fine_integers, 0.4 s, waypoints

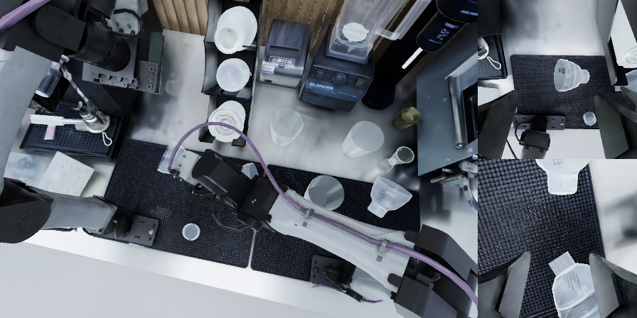R 158 80 103, 30 60 -74, 95 -23 20, 68. L 277 249 300, 45 -1 -89, 0 -100 1, 87. Camera 17 -15 740, 31 7 -95, 21 -98 0
15835,7997,10280,-20480,-17454,-9548,6788,27679,24872,30015,30470,68,7316,8700

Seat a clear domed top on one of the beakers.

17030,11241,9634,-20129,-17585,-10303,6812,27677,24884,30027,30472,73,7322,8700
